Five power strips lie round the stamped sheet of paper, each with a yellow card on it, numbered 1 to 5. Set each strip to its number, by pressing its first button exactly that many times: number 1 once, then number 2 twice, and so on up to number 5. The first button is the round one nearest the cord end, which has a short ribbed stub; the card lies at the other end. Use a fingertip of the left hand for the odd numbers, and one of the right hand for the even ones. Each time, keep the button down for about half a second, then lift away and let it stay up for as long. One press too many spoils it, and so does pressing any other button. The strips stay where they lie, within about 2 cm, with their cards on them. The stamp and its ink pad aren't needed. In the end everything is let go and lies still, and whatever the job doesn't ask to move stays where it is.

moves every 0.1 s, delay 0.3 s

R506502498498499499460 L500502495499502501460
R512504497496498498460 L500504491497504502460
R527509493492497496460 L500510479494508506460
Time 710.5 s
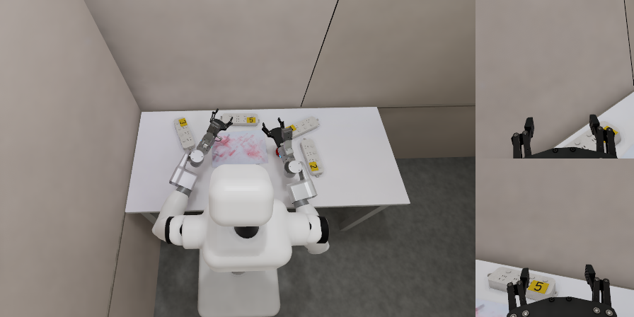C563 R541762439468496594594494532073e581774298 L485759448546494589587524457072e427771313

R538513489489495495460 L500513470491511508460
R551516486486494492470 L498517461489514511470
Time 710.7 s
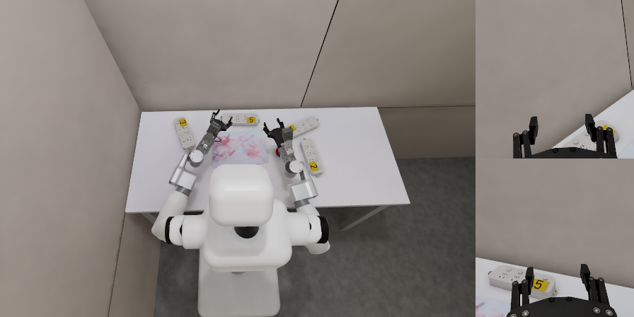C563 R543763439467498594594494533051e583773298 L486759447547495588586524455052e426770312

R557518485484494491487 L499518456488516512486
R560518484484494491500 L498519454488517512500
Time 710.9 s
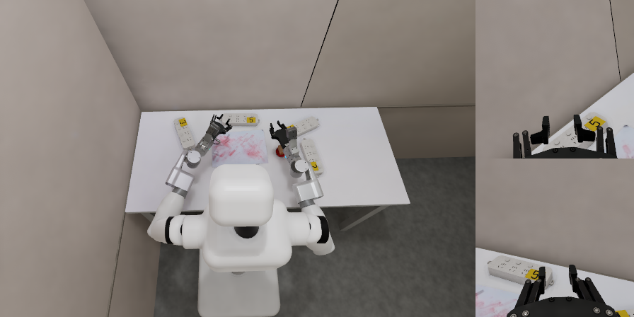C563 R548766437463505593593494537022e588771297 L486762442553502585581525448023e421769310

R560519484484493491500 L499519454487517512500
R561521484483493491500 L498520454487517513500
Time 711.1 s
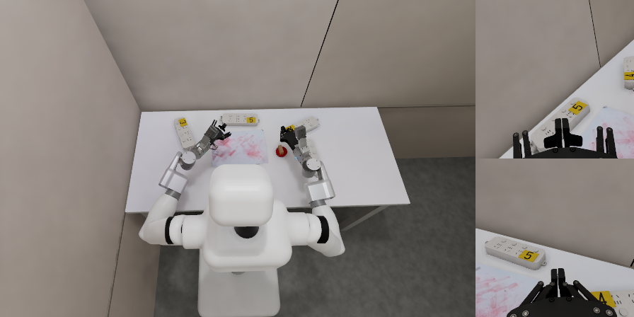C563 R558770434459518590590493542000e596766295 L487765434562514577573526437000e414765307

R562521485482494491500 L499519454488517512500
R562520485483494491500 L500519455488517512500
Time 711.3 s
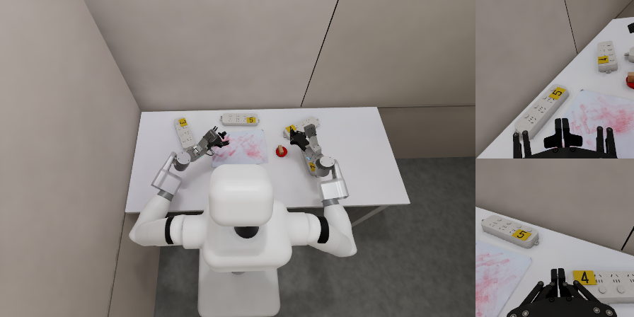C563 R569773431456530584587493548000e604760294 L487770424569526567562525426000e408760305

R562519485483494492500 L500519455487517512500
R556519486484495492500 L500518455487517512500
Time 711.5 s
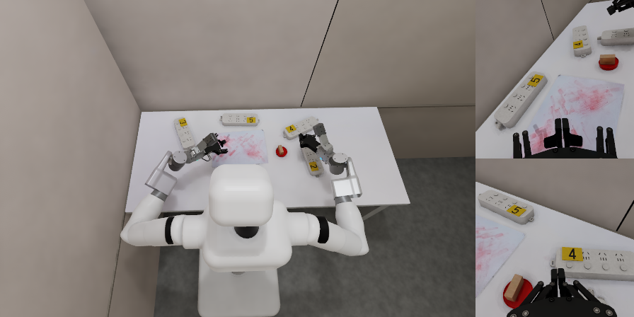C563 R581778428453543577584494554000e612752295 L487774414574538555550522417000e402755304

R550517489486495493500 L500518455488518512500
R534511493491496495500 L500516460489516511500
